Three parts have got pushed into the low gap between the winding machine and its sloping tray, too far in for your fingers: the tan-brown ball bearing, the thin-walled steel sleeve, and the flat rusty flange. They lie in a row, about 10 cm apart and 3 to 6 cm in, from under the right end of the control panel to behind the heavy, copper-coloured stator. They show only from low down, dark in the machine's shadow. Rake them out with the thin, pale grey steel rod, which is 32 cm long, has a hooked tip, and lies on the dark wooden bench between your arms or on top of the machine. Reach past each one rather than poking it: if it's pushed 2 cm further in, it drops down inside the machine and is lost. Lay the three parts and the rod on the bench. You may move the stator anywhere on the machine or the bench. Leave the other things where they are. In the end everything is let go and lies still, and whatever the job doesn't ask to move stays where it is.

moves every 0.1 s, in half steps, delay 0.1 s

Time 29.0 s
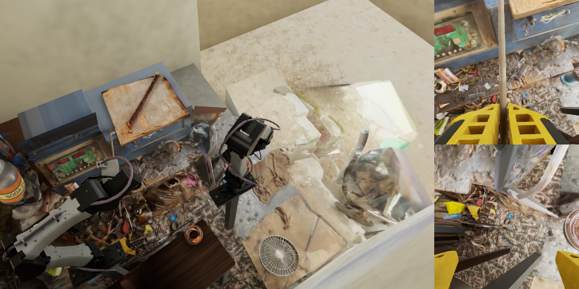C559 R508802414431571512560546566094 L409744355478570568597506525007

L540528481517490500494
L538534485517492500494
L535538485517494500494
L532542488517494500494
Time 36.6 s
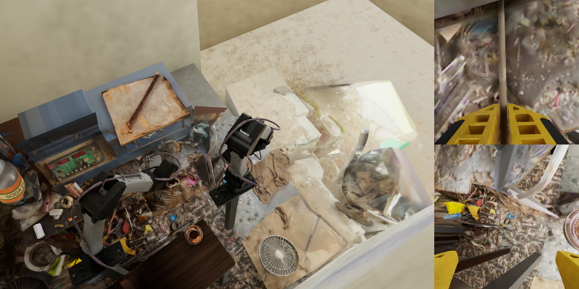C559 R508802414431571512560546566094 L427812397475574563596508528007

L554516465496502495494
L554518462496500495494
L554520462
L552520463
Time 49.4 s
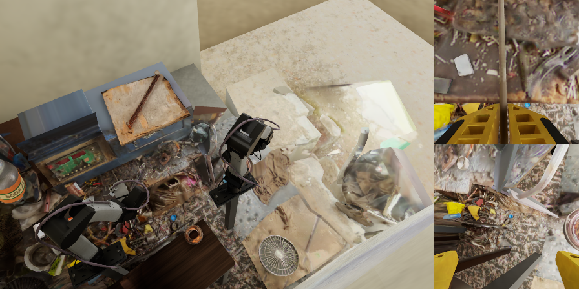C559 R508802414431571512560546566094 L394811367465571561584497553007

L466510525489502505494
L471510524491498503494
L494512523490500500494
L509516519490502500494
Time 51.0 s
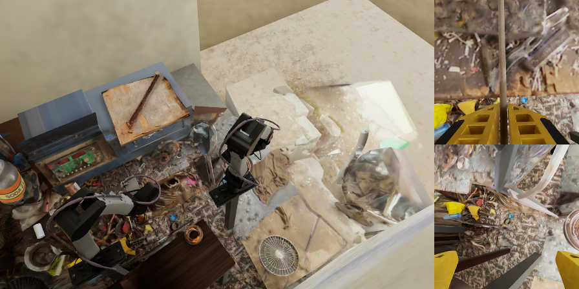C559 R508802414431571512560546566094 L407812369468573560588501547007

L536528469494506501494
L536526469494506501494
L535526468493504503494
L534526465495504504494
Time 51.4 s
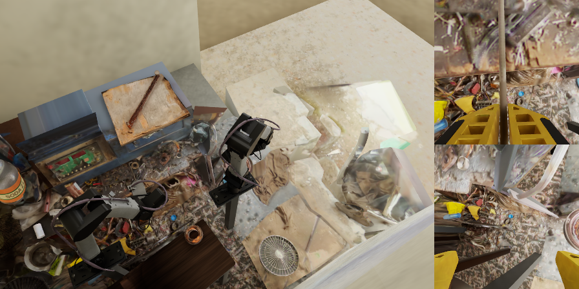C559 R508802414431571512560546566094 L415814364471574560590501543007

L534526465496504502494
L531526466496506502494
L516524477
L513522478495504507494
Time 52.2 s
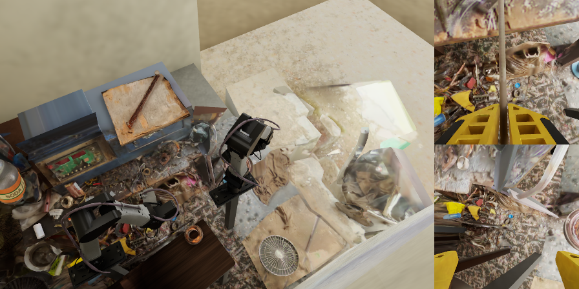C559 R508802414431571512560546566094 L424816357474574562593503536007

L490484493
L492488497
L489500495
L487508491
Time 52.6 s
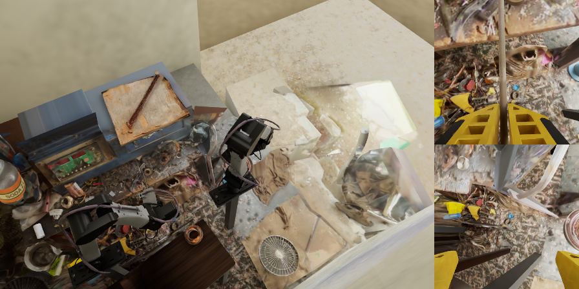C559 R508802414431571512560546566094 L425813358474573564593502536007

L487508491
L487508491
L486508492
L490506493
L493504495
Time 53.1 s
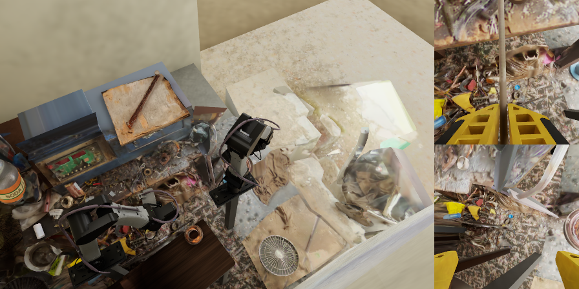C559 R508802414431571512560546566094 L423814357473573563593503536007

L497502498
hold
hold
hold
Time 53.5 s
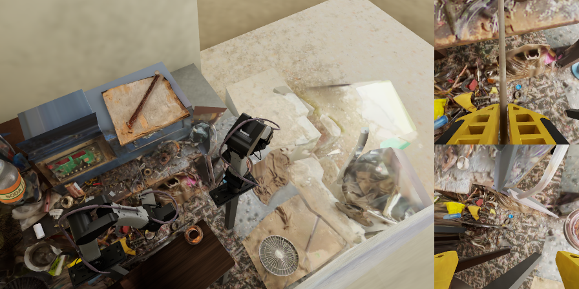C559 R508802414431571512560546566094 L423814356473573563593503536007

hold
R498498496493504500460 L506484495497508500494
R497498491486508502460 L514466488496516502494
R490478490489508492478 L527464468496532499494
R483460493495506482500 L537474450496544499494
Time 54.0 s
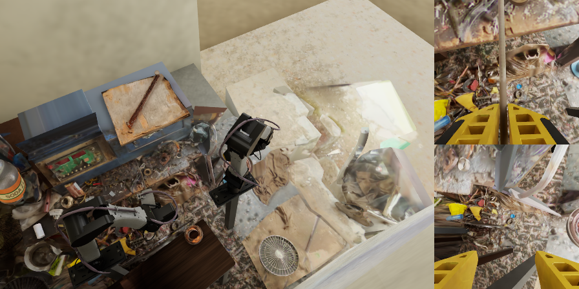C559 R507801413431571511561550561053 L424809354477572565595503530007

R479450495502504472500 L537494436491552503494
R477450494501504471500 L537504433489554505494
R479454492498508472500 L537506433489556505494
R482454495499510470500 L538506431489556505494
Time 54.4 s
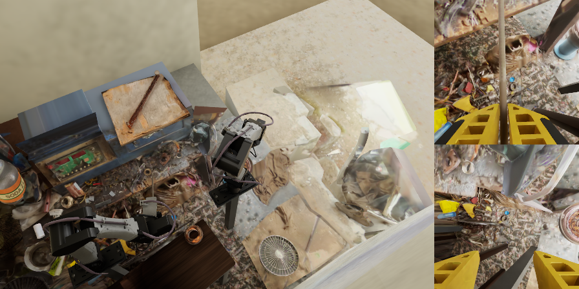C559 R503792412442580514567538564051 L429808344495574567600504503007

R481452499505512469500 L541506431489556505494
R476450500507514469500 L541506431491556503494
R469458493511514474500 L539508430491556503494
R463466486513516478500 L540508428492558504494
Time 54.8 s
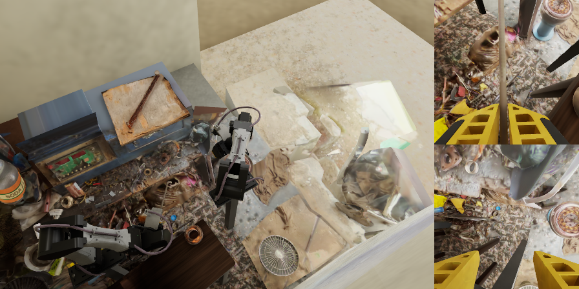C559 R496785410454587519570523568051 L435808333513575564597504475007

R462482481513518485500 L542508427491558506494
R464496482515520489500 L540508425491558506494
R459512479513516495500 L540508425491558503494
R454524478511514498500 L541510424491560503494
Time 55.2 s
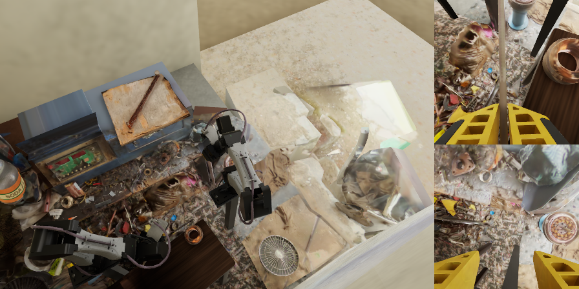C559 R486782404456585528567511573051 L441808322530577557586504449007

R447526485512508501500 L539510423492560504494
R444526490513504499500 L538510421492560504494
R467520499509508497500 L528508442492544504494
R469526510511508495500 L530508440492546504494
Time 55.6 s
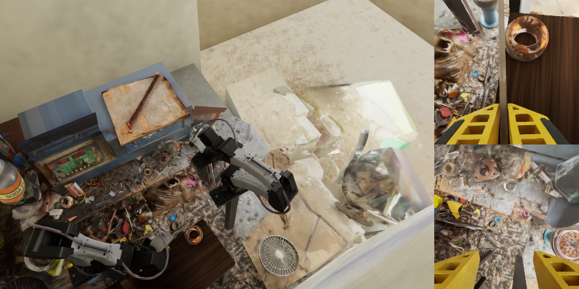C559 R474784399451582529561509579051 L446809312543578545569504428007

R457528519513502495500 L533508432491550503494
R450534523515498493500 L540508418492558501494
R454538531514498490500 L541510414492562501494
R460536540514498490500 L546514413491560499494
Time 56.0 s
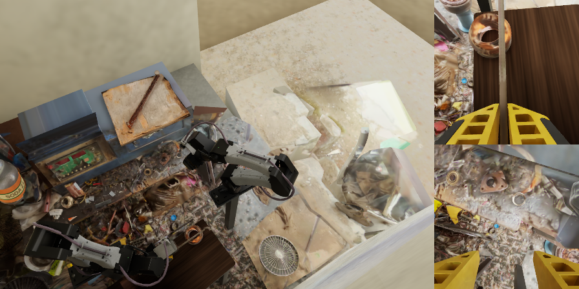C559 R464788403449580532559505580051 L452808303554577532551501414007

R460532543515498489500 L547520416492556497494
R462534544517496490500 L534548424493546503494
R465534546516496491500 L520572436494536508494
R480524532513496492500 L505568455496526512494
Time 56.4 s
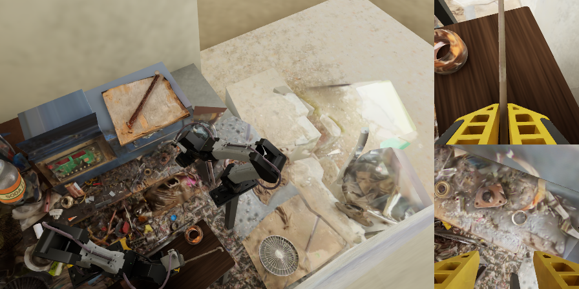C559 R455793409449579535558501582051 L459813293563575519532497405007

R487532530511498491500 L492568470497518515494
R483530532511498495500 L493558475496514512494
R488534531510500492500 L493558478495512511494
R502540521505500489500 L492546480496512509494
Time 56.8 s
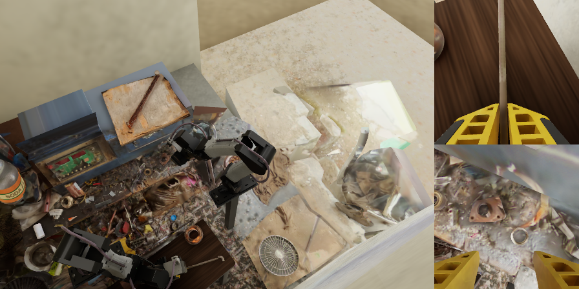C559 R451797413449578536556498583051 L458822291559579518528500404007

R509538516504500488500 L495532482495510507494
R512536514502502490500 L495524482495510507494
R512530511502500490500 L497520483495510507494
R511526508501500491500 L498520486494508505494
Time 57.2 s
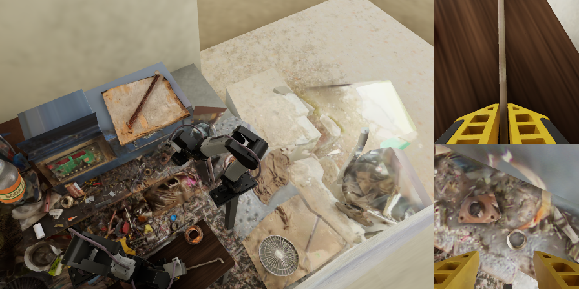C559 R451802414452580536556497582051 L457825290558580517527501404007

R509524509503500492500 L498520486494508505494
R509524509503500492500 L499520484494508505494
R510526507503500492500 L498520486494508505494
R510520507503500492500 L499518484495508504494
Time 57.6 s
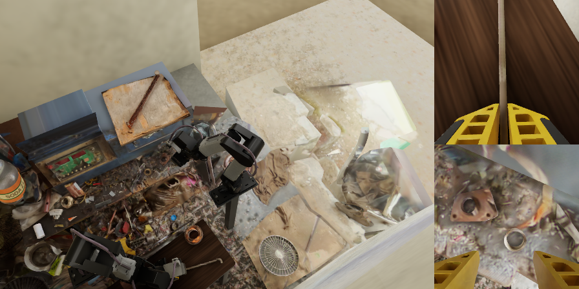C559 R451805415454581535556496582051 L456826291557580518527502404007

R509514504502500494500 L501514484493508503494
R508508506 L499514484495508504494
R507506505 L499514484495508504494
R507506505 L500514486495508504494
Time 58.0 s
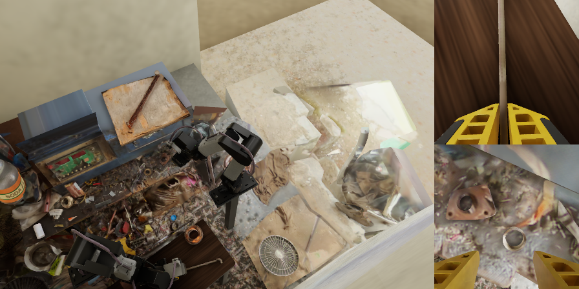C559 R452806415455582535556496582051 L456826290557580517527502404007

R507506505 L499510487495508504494
R507506505 L502504490496506502494
R505504503 L505500493
R505502503 L505500496
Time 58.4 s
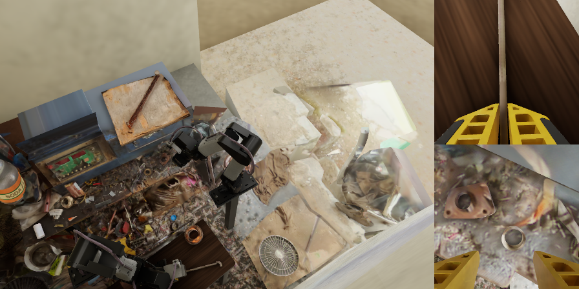C559 R452807415456582535556495583051 L456828289556582514524500403007

R502500504 L504500498
L504498501
hold
L504498501
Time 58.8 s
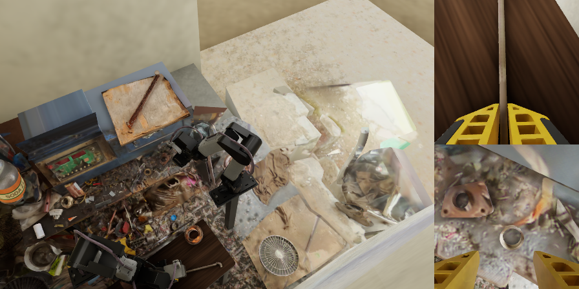C559 R452807415456582536556494583051 L456828289556582514524500403007

L503498500
L504498501
hold
hold
hold
